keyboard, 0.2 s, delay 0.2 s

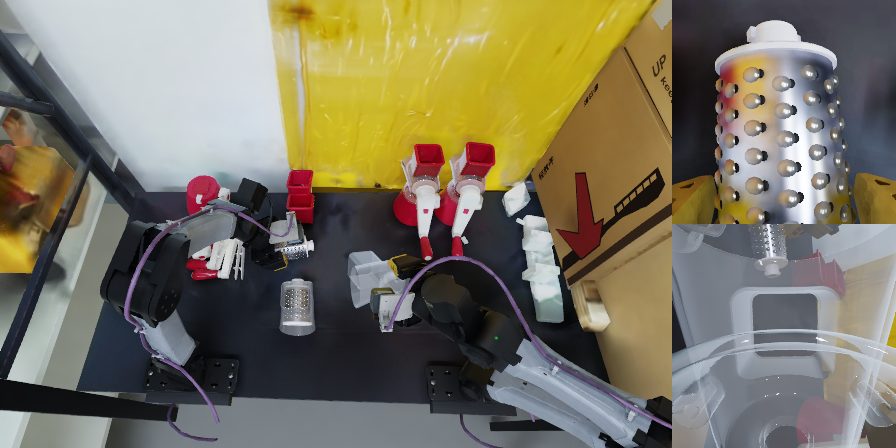R 126 788 276, -55 55 63, 3 -74 67, 71. L -121 932 412, 48 88 6, 13 0 -99, 63. Camera 969, 1 89 46, 100 -2 0

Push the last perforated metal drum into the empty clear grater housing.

R> a11 r25 w9 i6 e2 j9 x42 L> a6 r22 s9 k3 q1 x40
